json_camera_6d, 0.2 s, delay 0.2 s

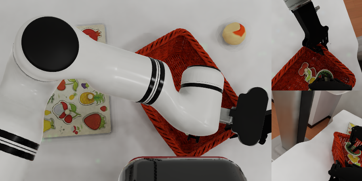R 226 94 763, -71 30 64, -51 -85 -16, 14. L 142 76 756, 12 17 98, -30 94 -13, 11. Camera 851, -2 -17 -99
{"right": {"position": [0.226, 0.094, 0.763], "rotation": [-0.492, 0.438, -0.752, -0.507, -0.847, -0.161], "gripper": 0.014}, "left": {"position": [0.142, 0.076, 0.756], "rotation": [0.946, 0.278, -0.168, -0.301, 0.945, -0.130], "gripper": 0.011}}

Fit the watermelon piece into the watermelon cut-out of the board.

{"right": {"position": [0.226, 0.094, 0.763], "rotation": [-0.492, 0.440, -0.751, -0.507, -0.846, -0.163], "gripper": 0.010}, "left": {"position": [0.100, 0.047, 0.723], "rotation": [0.994, -0.001, -0.105, -0.015, 0.988, -0.154], "gripper": 0.000}}
